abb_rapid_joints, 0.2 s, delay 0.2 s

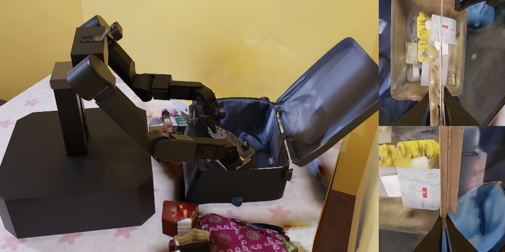R joints -37 3 24 -37 -20 17 54, 548 -101 110, 24 26 -94, 45 -88 -13, 4. L joints 32 -10 -26 67 18 -42 -68, 501 72 207, 24 -30 -92, -88 -48 -7, 14. Camera 154 -1482 1318, 12 82 -56, 99 -14 0
T_ROB_R: MoveAbsJ [-37.1,3.3,23.8,-37.0,-19.6,16.8,53.6], vmax, fine, tool0;
T_ROB_R: g_MoveTo 3.5;
T_ROB_L: MoveAbsJ [31.8,-9.9,-26.4,66.8,18.3,-41.7,-67.6], vmax, fine, tool0;
T_ROB_L: g_MoveTo 13.8;

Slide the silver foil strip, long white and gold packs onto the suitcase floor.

T_ROB_R: g_MoveTo 0.0;
T_ROB_L: MoveAbsJ [29.2,-12.4,-21.6,72.3,18.1,-33.5,-72.3], vmax, fine, tool0;
T_ROB_L: g_MoveTo 12.1;
